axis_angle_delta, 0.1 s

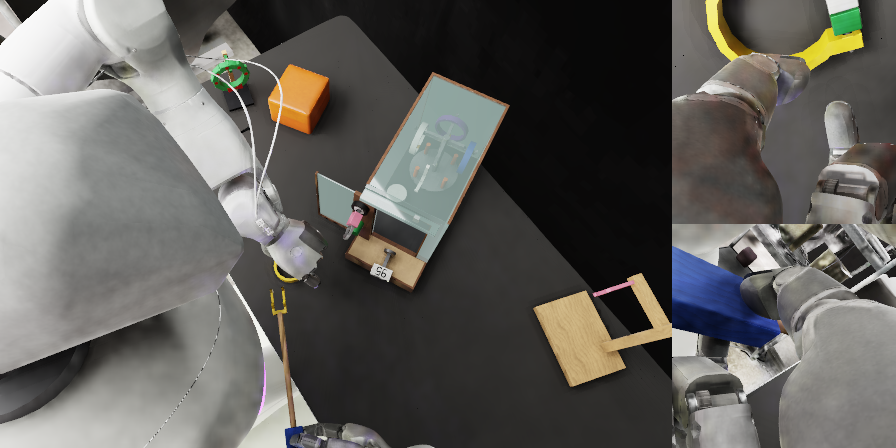R 111 -190 132, -73 68 -6, -5 3 100, 13, tips -45 -81 192, -43 -102 191, -23 -75 100, -5 -78 94, 15 -85 83. L 301 44 41, 16 7 -98, 41 -91 0, 20, tips -40 83 194, -39 109 193, -17 76 102, 2 79 96, 21 80 84. Camera 180 -208 948, 24 29 -93, 77 -64 0

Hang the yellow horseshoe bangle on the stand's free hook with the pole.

right rotation: 0.29 0.17 0.94 0.1; gripper: 0.0; thumb: 0.0 0.0 0.0; index: 0.0 0.1 0.0; ring: 0.0 0.0 0.0
left position: -0.1 0.1 -1.6; rotation: 0.08 -0.67 0.74 0.1; gripper: 2.2; thumb: 0.0 0.1 0.0
